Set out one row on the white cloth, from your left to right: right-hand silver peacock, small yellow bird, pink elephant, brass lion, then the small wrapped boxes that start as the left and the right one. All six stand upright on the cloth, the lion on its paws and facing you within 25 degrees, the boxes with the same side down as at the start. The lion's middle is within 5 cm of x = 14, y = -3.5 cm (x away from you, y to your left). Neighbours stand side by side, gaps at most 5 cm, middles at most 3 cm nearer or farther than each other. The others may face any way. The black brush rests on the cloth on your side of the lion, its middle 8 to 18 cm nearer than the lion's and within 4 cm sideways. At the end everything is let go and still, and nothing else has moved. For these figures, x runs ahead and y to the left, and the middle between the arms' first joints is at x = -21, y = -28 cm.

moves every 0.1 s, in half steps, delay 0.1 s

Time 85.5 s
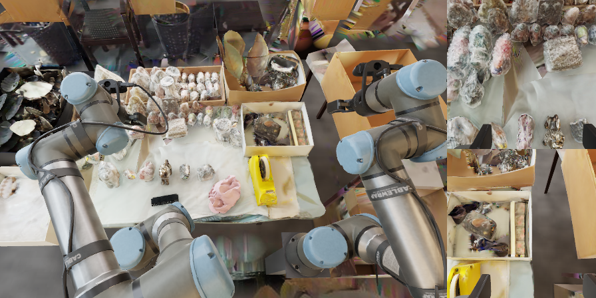C561 R596658374501589546600498503088 L419679375503594535600495503088

L457348488525500511500
L484430493512500505500
L498484498
hold
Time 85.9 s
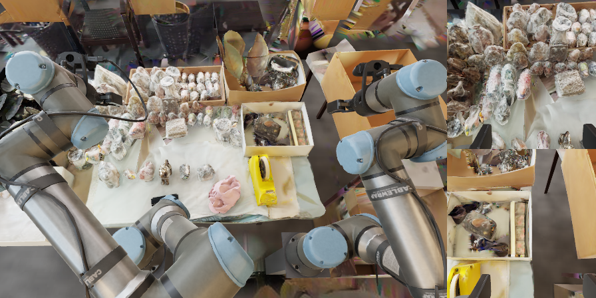C561 R596658374501589546600498503088 L411654374498587549600500504088

hold
hold
hold
hold
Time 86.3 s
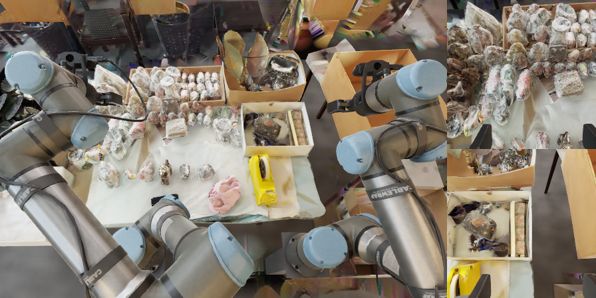C561 R596658374501589546600498503088 L411654374498587549600500504088

hold
hold
hold
hold
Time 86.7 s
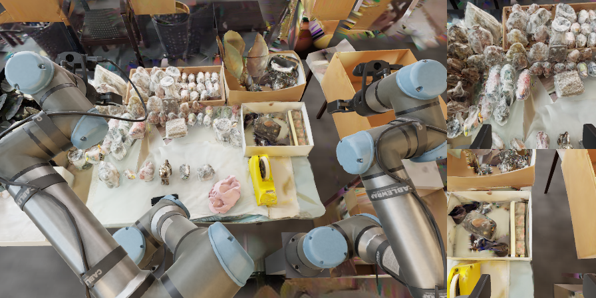C561 R596658374501589546600498503088 L411654374498587549600500504088

hold
hold
hold
hold
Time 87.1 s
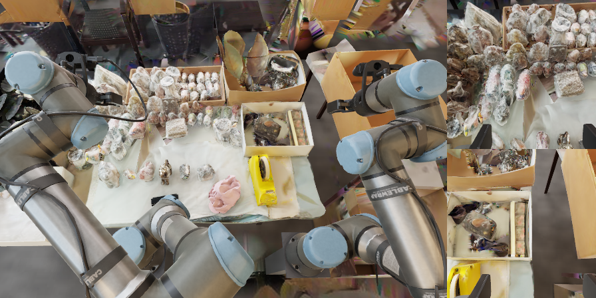C561 R596658374501589546600498503088 L411654374498587549600500504088

done
